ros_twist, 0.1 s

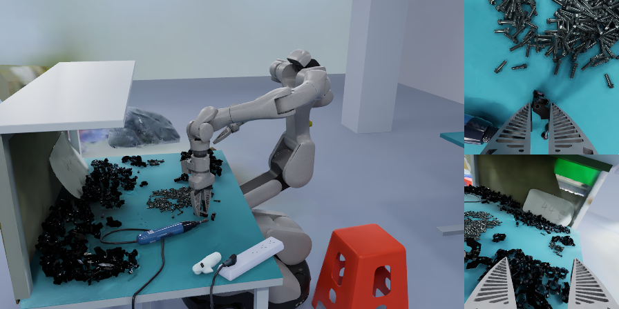R 352 -256 154, 91 1 -41, 14 -95 28, 119. L 567 294 24, 0 0 -100, -90 -43 0, 33. Camera 987 1732 810, -34 -88 -34, -93 36 0

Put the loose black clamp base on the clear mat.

right_twist: {linear: {x: 0.000, y: 0.000, z: 0.000}, angular: {x: 0.00, y: 0.00, z: 0.00}}
right_gripper: {position: 0.119}
left_twist: {linear: {x: -0.001, y: 0.000, z: 0.040}, angular: {x: 0.00, y: 0.00, z: 0.00}}
left_gripper: {position: 0.000}
